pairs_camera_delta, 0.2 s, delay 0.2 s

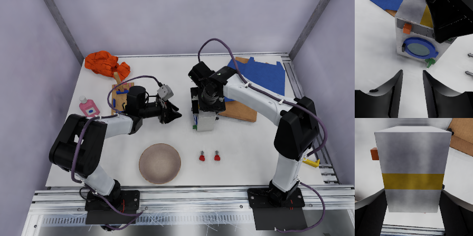R 117 -24 858, -1 18 98, 99 -10 3, 70. L 1 -25 874, 91 -16 38, 37 73 -58, 30. Camera 855, -2 -50 -86

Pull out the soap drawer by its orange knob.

R: position x=-1 y=+0 z=+2 rotation rx=-0.2 ry=+0.1 rz=+0.0 grip=-42 | L: position x=+22 y=-27 z=-1 rotation rx=+7.9 ry=+10.6 rz=+8.0 grip=-1
